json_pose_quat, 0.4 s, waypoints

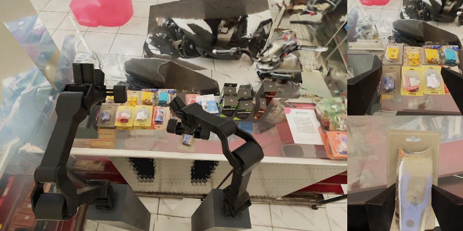R 301 -74 42, 19 -7 -98, -18 -98 3, 38. L 349 256 274, 74 1 -68, 2 -100 1, 86. Camera -124 -20 852, 54 2 -84, 5 -100 1
{"right": {"position": [0.301, -0.074, 0.042], "rotation": [0.025, 0.991, -0.089, 0.097], "gripper": 0.038}, "left": {"position": [0.349, 0.256, 0.274], "rotation": [0.000, 0.915, 0.009, 0.402], "gripper": 0.086}}

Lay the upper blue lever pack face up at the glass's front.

{"right": {"position": [0.298, -0.074, 0.038], "rotation": [0.025, 0.991, -0.089, 0.096], "gripper": 0.035}, "left": {"rotation": [0.000, 0.915, 0.009, 0.403]}}
